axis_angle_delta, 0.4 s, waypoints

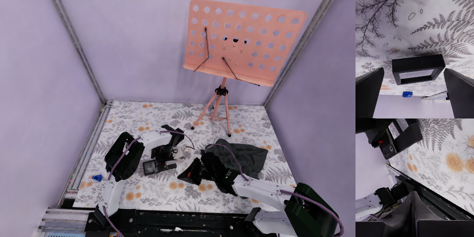R 183 7 114, 33 74 -58, -24 -53 -81, 0. L 274 142 29, -9 21 -97, -94 -35 1, 84. Camera -105 18 875, 64 2 -77, 4 -100 1

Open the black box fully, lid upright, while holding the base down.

left position: -0.4 -0.4 0.5; rotation: -0.37 -0.25 -0.90 1.3; gripper: 8.4
